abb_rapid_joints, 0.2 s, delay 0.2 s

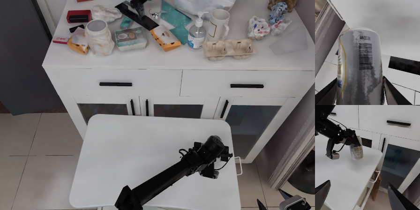R joints -29 36 41 -26 -58 -19, 253 -279 211, 84 48 -26, 49 -87 0, 88. L joints -46 123 123 -34 -14 146, 452 -105 140, 64 -37 -68, 19 93 -32, 66. Camera -33 71 1076, 58 8 -81, 13 -99 0
T_ROB_R: MoveAbsJ [-28.5,35.7,40.8,-25.9,-57.8,-19.4], vmax, fine, tool0;
T_ROB_R: g_MoveTo 87.6;
T_ROB_L: MoveAbsJ [-46.3,123.2,123.0,-34.0,-13.9,146.2], vmax, fine, tool0;
T_ROB_L: g_MoveTo 65.9;

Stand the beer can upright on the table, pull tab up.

T_ROB_L: MoveAbsJ [-50.2,127.3,121.8,-20.5,-26.4,165.2], vmax, fine, tool0;
T_ROB_L: g_MoveTo 43.4;
